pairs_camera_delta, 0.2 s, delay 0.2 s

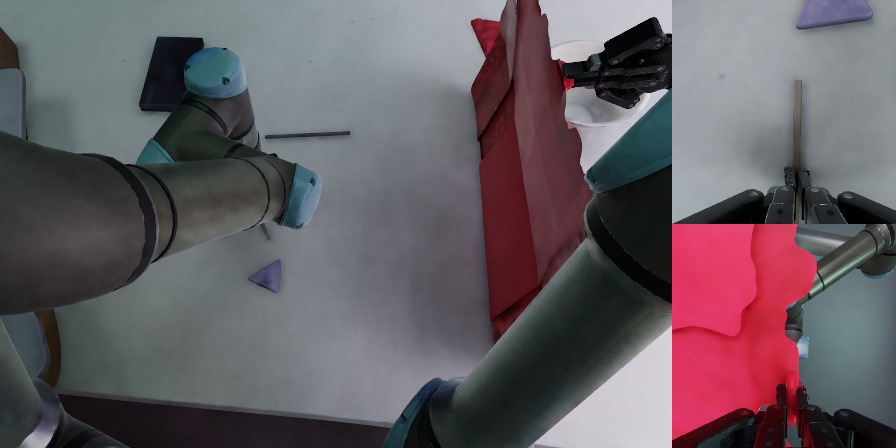R 287 -182 692, -98 8 16, -18 -46 -87, 9. L -150 -46 996, 1 47 88, -90 39 -19, 6. Camera 867, 0 -48 -88

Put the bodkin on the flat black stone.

R: position x=+0 y=+0 z=+0 grip=-9 | L: position x=+0 y=-11 z=-22 grip=-6
